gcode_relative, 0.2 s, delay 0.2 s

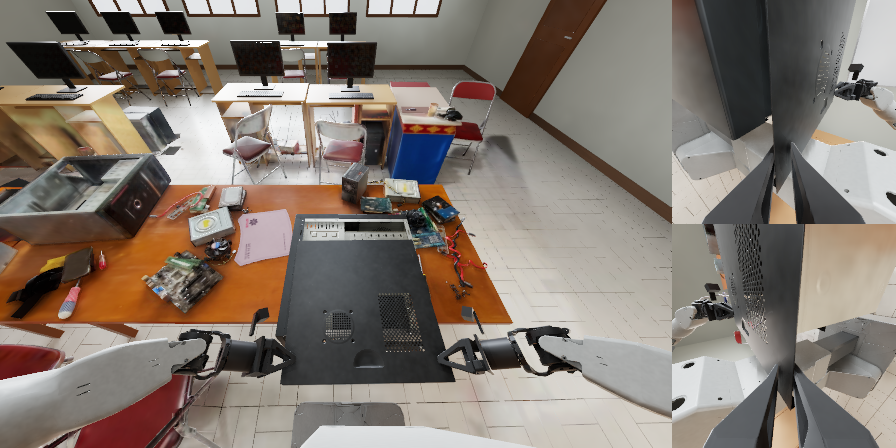R 251 -198 181, -1 83 -55, 1 -55 -83, 17. L 247 173 180, 2 -84 -55, 1 -55 84, 18. Base. Head 0 50. Camera 158 62 784, 65 0 -76, 1 -100 0

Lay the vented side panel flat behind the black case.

T1 G91 G1 X-1.6 Y-0.4 Z5.3 A-0.2 B0.2 C0.0 S9.8
T2 G91 G1 X-2.5 Y1.0 Z4.8 A-0.2 B0.5 C0.0 S10.6
